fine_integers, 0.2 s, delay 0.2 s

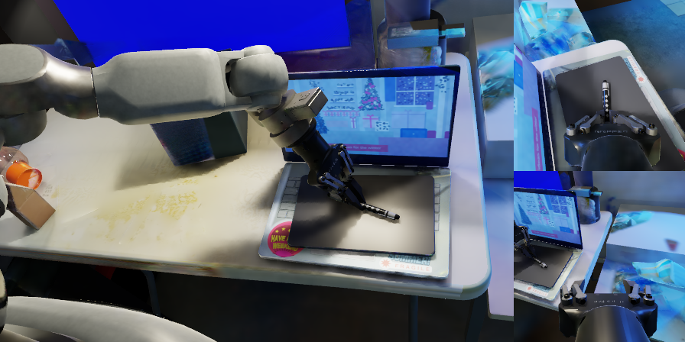R 350 -414 164, 72 24 -65, 27 -96 -5, 70. L 460 -115 32, -20 -51 -84, -93 36 0, 11. Camera -9 -215 690, 60 35 -72, 23 -94 -27
34954,-41428,16448,-26917,-3404,-12255,6995,46033,-11478,3206,14916,-21698,4401,1060

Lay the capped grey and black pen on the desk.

41471,-32930,13894,-27177,-2380,-11219,6958,45736,-8296,7901,14950,-21690,4392,0
